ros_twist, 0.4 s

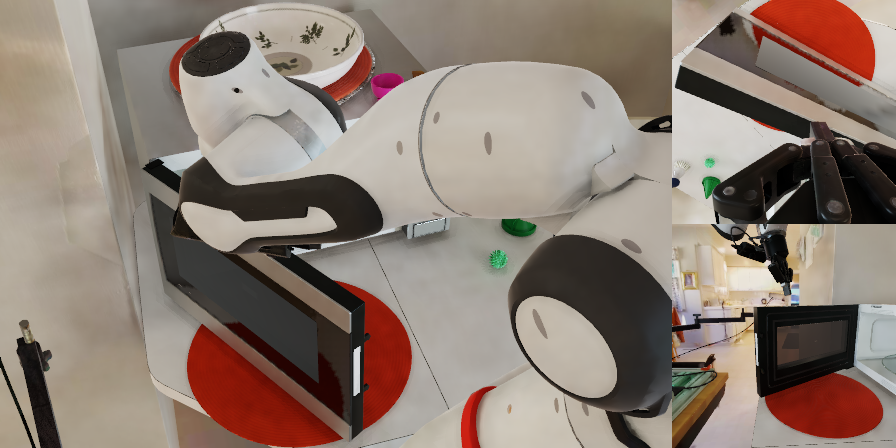R 379 169 343, 25 -14 -96, 47 88 -1, 2. Camera -415 246 1028, 76 -16 -63, -21 -98 -1

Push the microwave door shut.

twist: {linear: {x: -0.027, y: 0.038, z: -0.069}, angular: {x: 0.00, y: 0.00, z: 0.00}}
gripper: {position: 0.002}
